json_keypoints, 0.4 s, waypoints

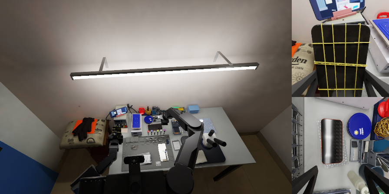R 584 -222 128, 23 38 -90, 96 4 26, 80. L 469 187 131, 93 1 -37, -4 -99 -11, 73. Camera -124 -50 1196, 70 -4 -72, -7 -100 -2
{"right": {"points": [556.4, -267.4, 235.8, 535.6, -224.2, 114.9, 632.4, -220.3, 141.4]}, "left": {"points": [357.5, 186.0, 175.2, 467.4, 140.3, 126.3, 470.9, 233.1, 136.4]}}

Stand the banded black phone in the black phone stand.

{"right": {"points": [556.9, -268.1, 235.7, 535.1, -224.5, 114.6, 633.8, -220.5, 141.7]}, "left": {"points": [371.5, 180.3, 165.1, 487.5, 165.5, 127.5, 483.2, 217.9, 130.3]}}
